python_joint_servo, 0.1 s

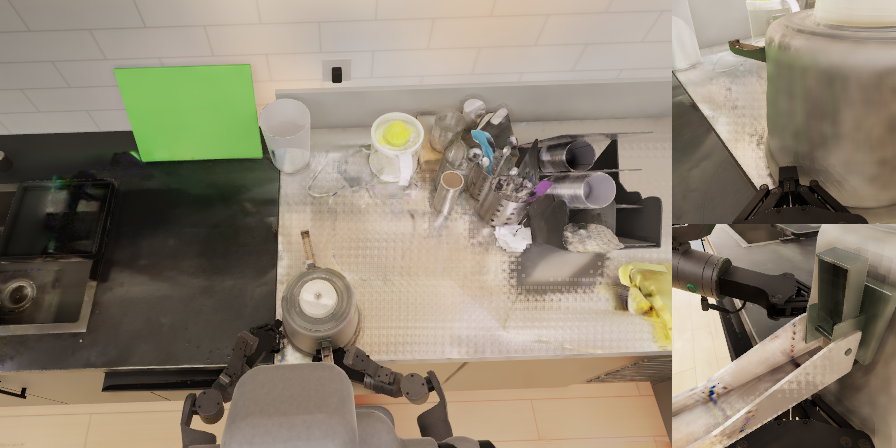R joints -29 17 -13 -109 -2 -4 49, 256 12 45, 35 90 -24, 93 -36 0, 0. L joints 37 11 2 -115 -3 -2 -28, 350 103 54, 80 -57 -21, -58 -82 0, 0. Camera 4 -46 1222, 47 0 -88, -3 -100 -1
right.servo_j([-0.511, 0.304, -0.218, -1.903, -0.043, -0.076, 0.854])
right.gripper.move(0.000)
left.servo_j([0.648, 0.193, 0.034, -2.010, -0.048, -0.029, -0.495])
left.gripper.move(0.000)

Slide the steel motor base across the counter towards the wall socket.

right.servo_j([-0.490, 0.297, -0.222, -1.893, -0.044, -0.066, 0.856])
left.servo_j([0.643, 0.187, 0.047, -2.017, -0.037, -0.015, -0.486])
